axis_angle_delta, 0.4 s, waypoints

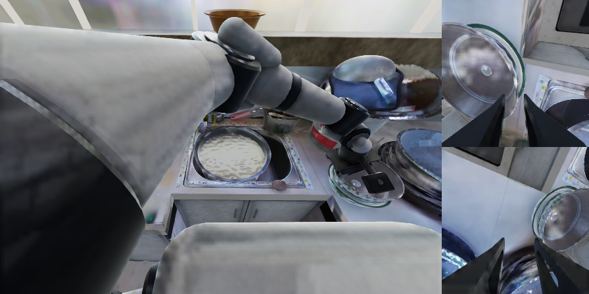R 170 -443 185, 31 12 -94, 89 32 33, 40. L 338 -324 136, 1 -32 -95, -8 94 -32, 25. Base. Camera 64 60 533, 70 -1 -72, -1 -100 1

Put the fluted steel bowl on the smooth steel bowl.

right position: 0.0 0.0 0.0; rotation: 0.12 -0.14 -0.98 0.1; gripper: 4.0
left position: 0.8 2.1 5.6; rotation: 0.01 -0.58 0.81 1.3; gripper: 2.5
base: 0.0 0.0 0.0
